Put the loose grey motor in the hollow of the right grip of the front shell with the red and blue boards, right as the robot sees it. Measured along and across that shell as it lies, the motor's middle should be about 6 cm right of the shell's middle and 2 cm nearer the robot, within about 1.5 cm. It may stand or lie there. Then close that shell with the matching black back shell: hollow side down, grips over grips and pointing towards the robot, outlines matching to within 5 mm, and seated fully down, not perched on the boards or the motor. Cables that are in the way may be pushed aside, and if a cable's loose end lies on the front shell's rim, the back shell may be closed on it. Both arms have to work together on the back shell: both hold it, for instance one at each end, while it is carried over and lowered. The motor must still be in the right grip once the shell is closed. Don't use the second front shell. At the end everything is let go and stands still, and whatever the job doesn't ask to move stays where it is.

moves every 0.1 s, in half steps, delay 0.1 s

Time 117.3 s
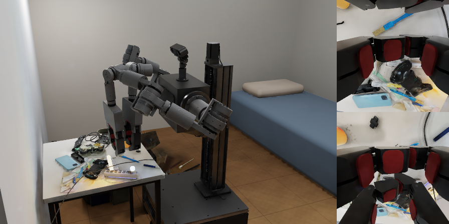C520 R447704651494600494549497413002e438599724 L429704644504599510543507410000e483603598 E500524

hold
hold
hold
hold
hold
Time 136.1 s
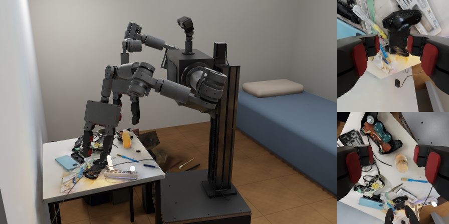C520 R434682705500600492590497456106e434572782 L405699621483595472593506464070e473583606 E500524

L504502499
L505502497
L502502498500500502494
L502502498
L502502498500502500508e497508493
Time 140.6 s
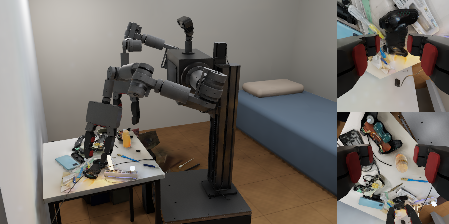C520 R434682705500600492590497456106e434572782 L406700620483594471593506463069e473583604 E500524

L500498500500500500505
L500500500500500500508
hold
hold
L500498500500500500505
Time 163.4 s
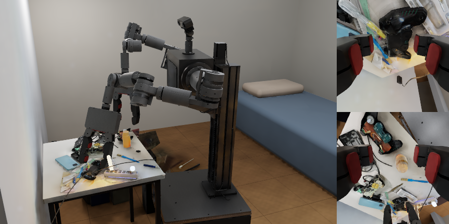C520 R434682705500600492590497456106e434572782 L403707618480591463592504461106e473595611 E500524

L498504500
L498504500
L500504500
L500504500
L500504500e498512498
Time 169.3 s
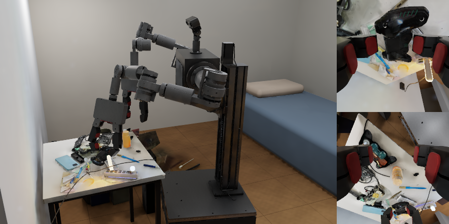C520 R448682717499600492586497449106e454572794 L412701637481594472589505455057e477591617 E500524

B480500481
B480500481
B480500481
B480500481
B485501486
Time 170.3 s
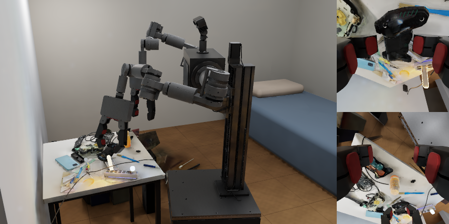C520 R458682725499600492583497444106e468572801 L417701647479594473586505450057e481591622 E500524

hold
L510502501496508504490
L524504502492518505490
L518502501494514504490
L518500503494514506490
L524502504492516505490
L524502502494514506490
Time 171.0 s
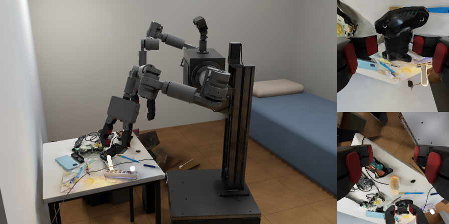C520 R458682725499600492583497444106e468572801 L424702648472591470578504437057e480588618 E500524

L522502501494514506490
L522502501492516505490
L524502504492516505490
L512500503496508504490
L510502503498508502490e496512496
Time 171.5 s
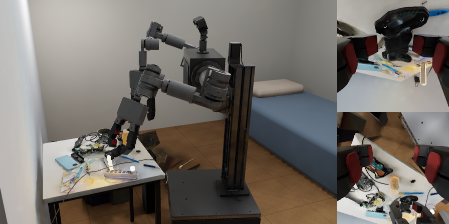C520 R458682725499600492583497444106e468572801 L430703649464588469569503428057e480587618 E500524

L516504501496512504490e496514496
L516504501494512504490
L516504501494510504490
L510502503498506502490
L508506503498506502490
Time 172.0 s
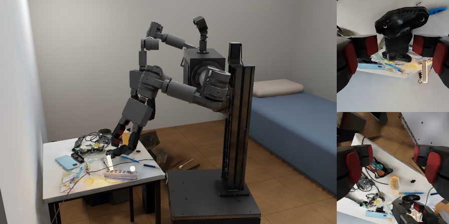C520 R458682725499600492583497444106e468572801 L433703649458586469562502422057e480588618 E500524

L510508501496508504490
L508506501496508504490e498518502
L508508503496508502490e496522500
L508506501496508502490
L508506501498506502490
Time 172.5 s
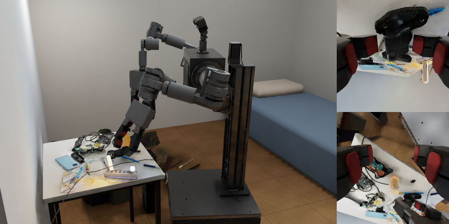C520 R458682725499600492583497444106e468572801 L434704649454583469557501418057e480590619 E500524

L506506502
L504506502
L502506500e496522498
L502504500e496524496
L504504500
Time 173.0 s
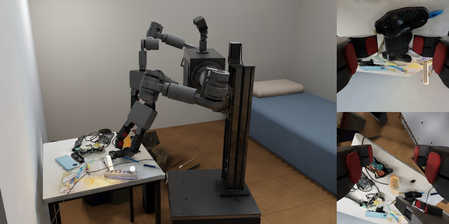C520 R458682725499600492583497444106e468572801 L436706649453583469556501417057e480593619 E500524

L504506500
L504506500
L504504500
hold
L502504500e498522498
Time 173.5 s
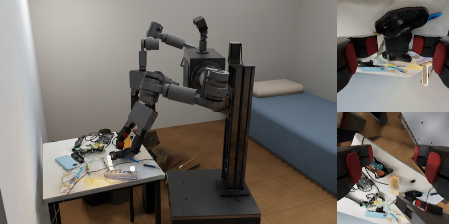C520 R458682725499600492583497444106e468572801 L436706650453583470556501417057e480595619 E500524

L502506500e498526498
L504506500
L502504500
L502504500
hold
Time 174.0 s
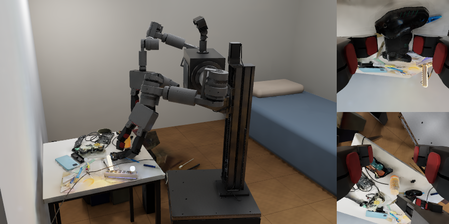C520 R458682725499600492583497444106e468572801 L437708650453583470555501417057e479598618 E500524

hold
Le500512500
Le500512500
hold
hold
hold
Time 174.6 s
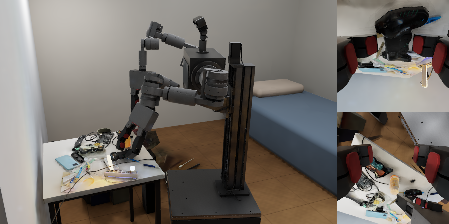C520 R458682725499600492583497444106e468572801 L437708650453583470555501417057e479599618 E500524

L500500500500500500540
L500500500500500500540
L500498500500500500540
L500498500500500500515
L500498500500500500522
Le500514500
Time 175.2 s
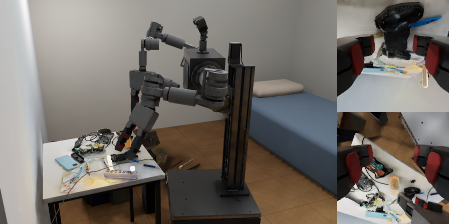C520 R458682725499600492583497444106e468572801 L437708650453583470555501417106e479599618 E500524

L500498500e500516498
L500498500
L500494500
L500492500
R499500490500504500500 L500484500500500496500
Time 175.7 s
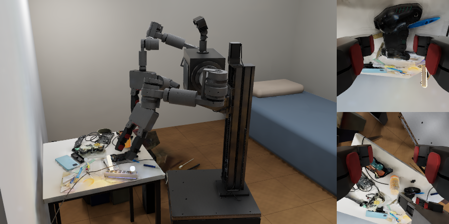C520 R458682725499600492583497444106e468572800 L438708650453583470555501417106e479600617 E500524

R499500480500506500500 L498474498502502494500
R501502478500506500500 L494470496504502494500
R501502478500508500500 L494470496504500494500
R499500482500506500500 L496476496504500494500
R499500480500506500500 L496476498506502492500
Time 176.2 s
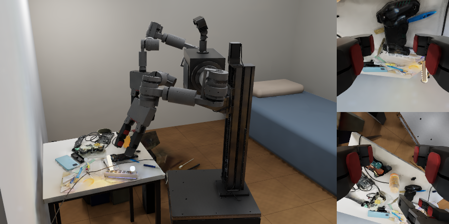C520 R458682720498600493579497439106e468572796 L437701649458587473555500416106e478596611 E500524

R499500478500508500500 L496472498507502488500
R501500478500506500500 L496472498507502488500
R499502478500506500500 L496472496507502488500
R499502480500506500500 L496476496507502490500
R501500480500506500500 L498478502507500490500
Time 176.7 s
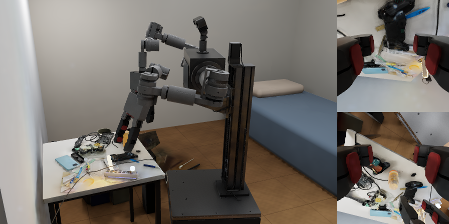C520 R458682714498600493576497435106e468572790 L436694649466592479552500415106e476592604 E500524

R501500478500508500500 L500476506507502488500
R499500478500508500500 L502474506509502489500
R499500478500506500500 L502472506509502489500
R499500482500506500500 L500478504505502490500
R501500482500506500500 L503484510505502490500
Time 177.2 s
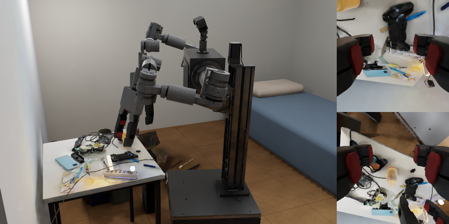C520 R458682709497600493571497430106e469572784 L436687651476596487551501414106e476589600 E500524

R501500478500506500500 L507486516507502488500
R500502476500508500500 L507488520509502489500
R499502478500508500500 L507488520507502488500
R501500482e507492482 L507490514505502490500e504486506
R501500482500506500500 L507494516507502490500e504488506
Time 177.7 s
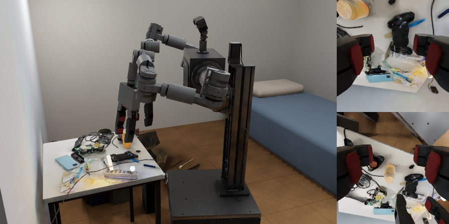C520 R458682703497600493567497426106e470572778 L438684657485599493550501413106e477587601 E500524

R499500478500508500500 L507496522507502488500
R500500476500506500500 L506496524507502488500
R501502478500506500500 L507498522507502486500
R501502482500506500500 L505498518507502488500
R501500482500506500500 L507500518507502490500
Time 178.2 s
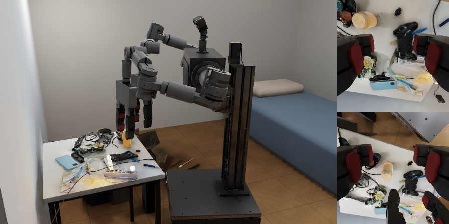C520 R458683698496600493562497422106e471572773 L438682663495600500549503413106e478585605 E500524

R499500482500506500500 L507502518505502490500
R499500482500506500500 L505504518505502490500e506496526
R501500484500506500500 L507504516505502490500
R501502486 L505502514505502490500
R501502486500504500500 L505502512504502492500
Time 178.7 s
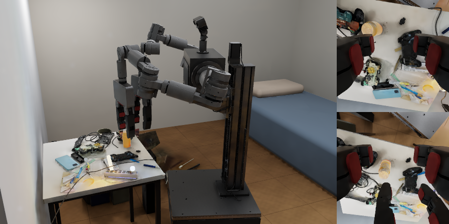C520 R458683693496600493558497419106e473572768 L439682669503600506547504412106e479585611 E500524

R501500490 L508502506502502494500
R501500492500504500500e499514490 L506504506
R501500490e499516490 L506504506
R499500490500502500500 L508504506
R499500492500502500500 L506504504e507492514
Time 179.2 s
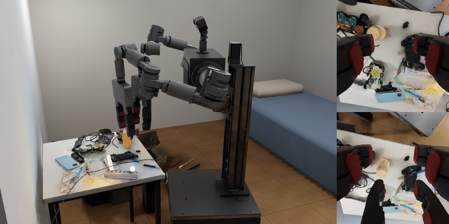C520 R458683690496600493556497417106e473574765 L439682672505600507547504412106e480585616 E500524

R500500494500504500500 L506504504e507490514
R500500494 L506502506
R500500494 L506502504
R500500494 L506502502
R500500496500502502500 L504504500
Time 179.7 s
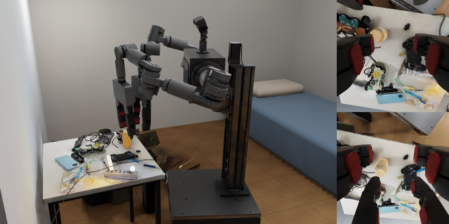C520 R458683689496600493554497416106e474575763 L440682674505600507547504412106e481584618 E500524

R500500496e498514494 L504504500
R498500496e497516492 L506504500
R498500496500502500500 L506504500
L506502498
R500500496 L504504498e505492508
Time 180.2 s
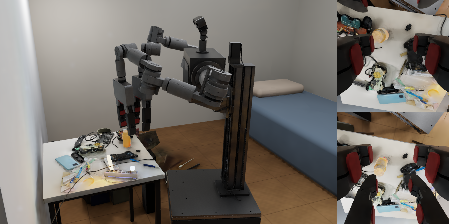C520 R458683688495600493553497415106e474577762 L440683676505600507547504412106e482584620 E500524

R500500496500502500500 L504504500e507492512
R500500496 L506502502
R500500496 L506502500
R500500496 L506502500
R498500496500502500500 L506504500
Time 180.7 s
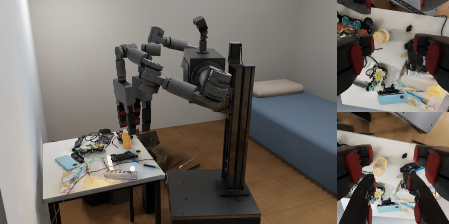C520 R458683686495600493552497415106e474577761 L440683677505600507547504412106e483583622 E500524

Re498512494 L506504498
Re498512496 L506504496
L504504496
L504504496
L506504494
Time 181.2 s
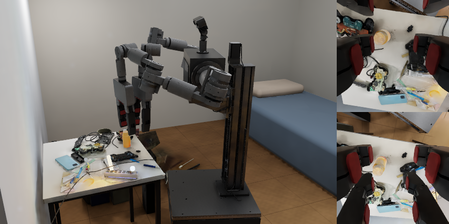C520 R458683686495600493552497414106e474578760 L440683677505600507547504412106e483583623 E500524

L502502496
Le504496506
hold
hold
hold
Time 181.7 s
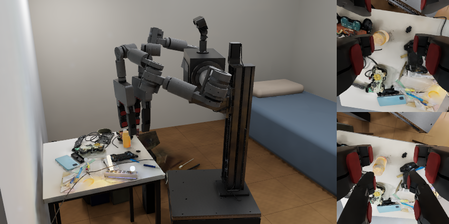C520 R458683686495600493552497414106e474578760 L441683677506600507547503412106e483583623 E500524

hold
hold
B502504504
B505508508
B509512511
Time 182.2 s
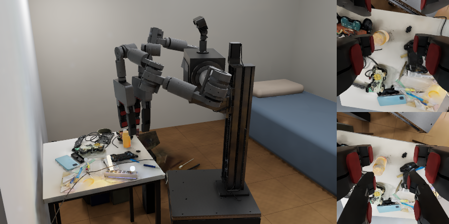C520 R457683686495600493552497414106e473578759 L441683676506600507547503412106e483583622 E500524

B512514513
B513516514
B514516515
B513516515
B514516516
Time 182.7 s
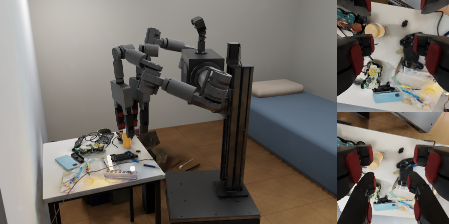C520 R454683678495600493554497416106e469578753 L438683668505600507549503413106e482583616 E500524

B514516516
B514516516
B514516516
B513516516
B513515515
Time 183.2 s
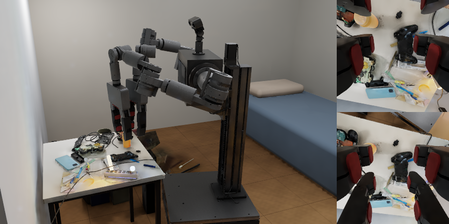C520 R451683669495600493557497418106e463578744 L435683659505600507552503415106e481583608 E500524

B513515515
B514515516
B514515516
B514516516
B511512512
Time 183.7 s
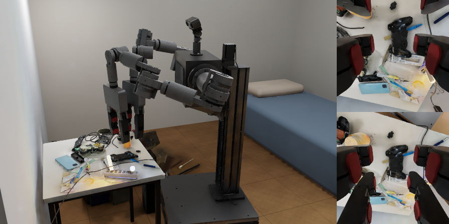C520 R448683660495600493560497420106e458578737 L432683649505600507555503417106e480583601 E500524

B507509508
B504505504
hold
hold
hold
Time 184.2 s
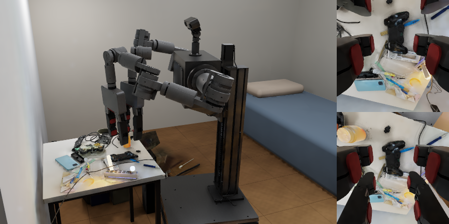C520 R447683657496600493561497421106e455579733 L431683646505600507556503417106e480583597 E500524

hold
R500510498 L500510500
R500522498 L500522500
R500526498 L498528500
R500524498 L498528498498498498500e500514510
R500514500 L498514500e502506513
R500512500 L500512500
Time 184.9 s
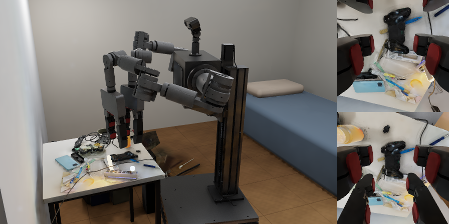C520 R448688657496600493561497421106e454581733 L430688645505600506557503418106e480585597 E500524

R500518498 L500518500
R500518498 L498520500
R500516500 L500518500
R498514500e499520496 L500516500
R498514498e499520494 L498514500
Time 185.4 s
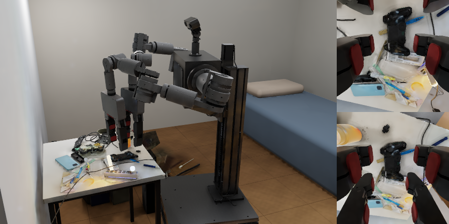C520 R447693656496600493561497421106e454584732 L430692646505600507557503418106e479587598 E500524

R500510500 L498510498
R500508500 L500510500
R500510498 L500510500
R500510500 L500510500
R500508500 L500508500e502500511
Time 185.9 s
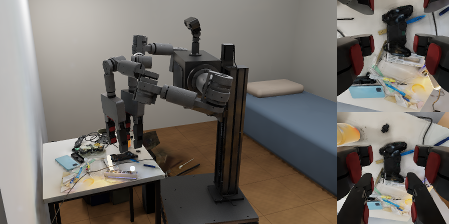C520 R448695656496600493561497421106e453587732 L430695646505600507556503418106e479588597 E500524

R500506500 L500508500e504498511
R500506500 L500506500
R500506498e501516494 L500506500e502506511
R500506498e501518494 L498506500e502506511
R500506500 L498504500e504506513
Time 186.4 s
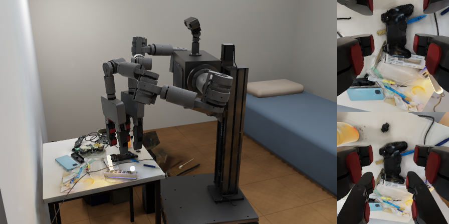C520 R447697656496600493561497421106e453588732 L430697645505600506557502418106e479588597 E500524

R500504500 L500504500e502504513
R500504500 L502504500e502504513
R500504500 L500504500e504506513
R500504500 L500506500e503506515
R498504500 L500506500e503506515
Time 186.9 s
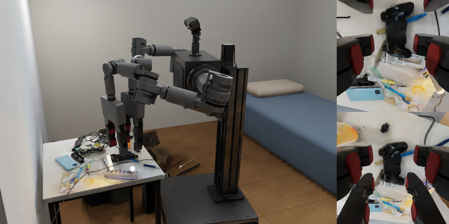C520 R447698656496600493561497421106e453590732 L430699645505600506557502418106e479588597 E500524

R500504500 Le503508517
R500504500 L500504500e503508517
R500504500e501514494 L500506500e505508517
R500504500e501516494 L500504500e505508519
Le505506519
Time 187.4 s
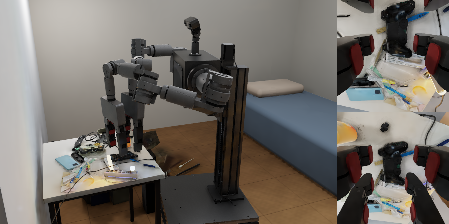C520 R448699656496600493561497421106e453591732 L430699645505600506557503418106e479588597 E500524

Le505506519
Le505508519
Le505508519
Le505508519
Le505508519
L500508500498500498500e503510517
L502516500e503514515
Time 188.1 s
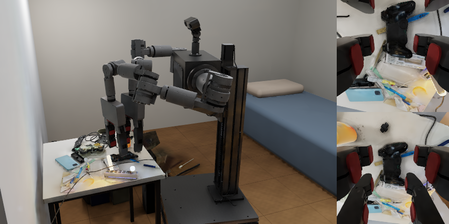C520 R448699656496600493561497421106e453592732 L429700645505600506557502418106e479589597 E500524

L506518503
L504516501
L504510501
L500510500
L500512500
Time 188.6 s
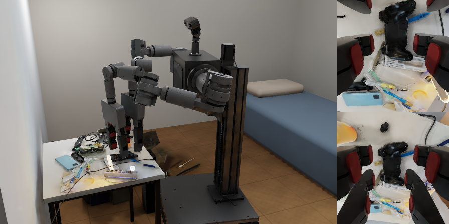C520 R448699656496600493561497421106e453592732 L431704645506600506557501418106e479591599 E500524

L502514500
L500512500
L502510500
L502508500
L500508500
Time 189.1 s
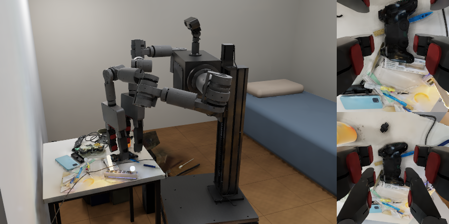C520 R448699656496600493561497421106e453592732 L431707646506600506556501417106e479592598 E500524

L500508502
L500508500
L500504500
L500504500
L500506500
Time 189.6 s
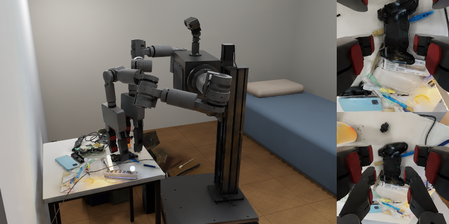C520 R448699656496600493561497421106e453592732 L431708645506600506557501418106e478593598 E500524

L502506500
L502504500
L500504500
hold
L502504500
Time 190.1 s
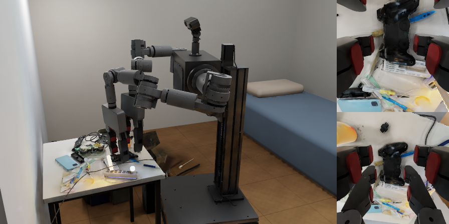C520 R448699656496600493561497421106e453592732 L431710646506600506557501418106e478594598 E500524

L502504500
L500504502
L500504500500500500460
L500502500500500500460
L500502500500500500460
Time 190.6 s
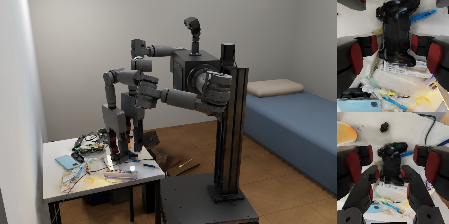C520 R448699656496600493561497421106e453592732 L431710646506600506557502418060e478594598 E500524

L500504500500500500460
L500502500500500500460
L500502500500500500460
L500502500500500500460
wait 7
R498508498502500498500
R499514494
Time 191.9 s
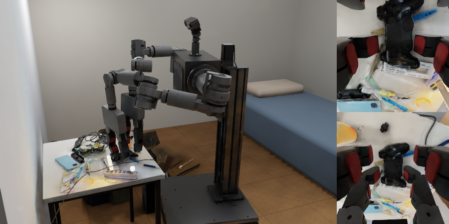C520 R447700656496600493560497420106e453593731 L431711646506600506557501418056e478595598 E500524

R501514494
R501514494502498502500
R501508496
R502508498
R498510500
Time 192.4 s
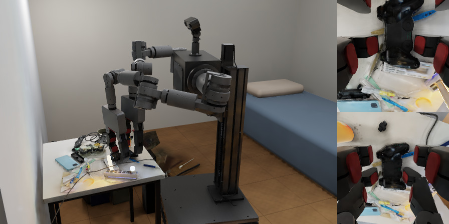C520 R448703654495600494561498421106e455594729 L431711646506600506557501418056e478595598 E500524

R498510500
R500510500
R500510498e500518500
R500506498e500518498
R500506500
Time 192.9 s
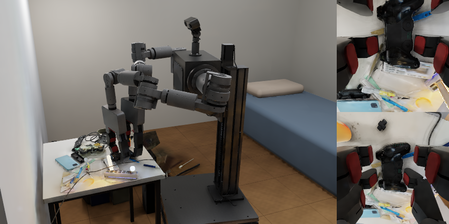C520 R447706654495600494561498421106e454597728 L431711646506600506557501418056e478595598 E500524

R498506500
R498506500
R500506500
R500504500
R500504500
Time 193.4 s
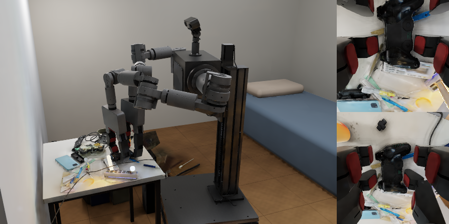C520 R447707654495600494561498421106e454598728 L431711646506600506557501418056e478595598 E500524

R500504500
R500504498
R498504498
R500506500
R500506500e500514500
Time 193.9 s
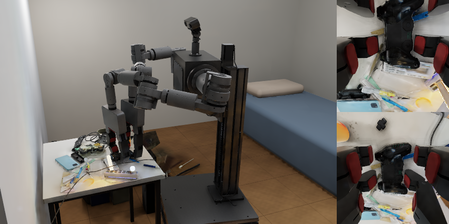C520 R447708654495600494561498421106e455599728 L431711646506600506557501418056e478595598 E500524

R498504500e500516500
hold
R500502500
R500504500
hold
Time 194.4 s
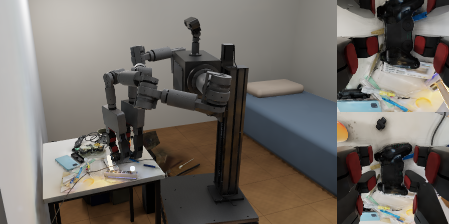C520 R447709654495600494561498421106e455601728 L431711646506600506557501418056e478595598 E500524

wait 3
R500500500500500500495
R500500500500500500495
R500500500500500500493
R500500500500500500493
R500502500500500500493
R500502500500500498493
